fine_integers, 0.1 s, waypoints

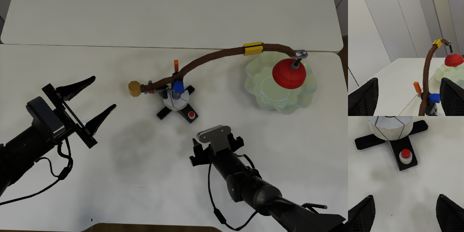R 368 -84 73, 67 34 -66, 46 -89 0, 59. L 354 152 331, 71 -70 1, -66 -67 -34, 60. Camera 106 -16 863, 38 3 -93, 9 -100 0
36831,-8439,7315,-26269,-6325,-11801,5919,35438,15209,33128,17040,-10751,19983,5967

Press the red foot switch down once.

38265,-7761,10239,-25666,-6043,-12780,6032,35502,15183,33143,17011,-10763,19965,6024
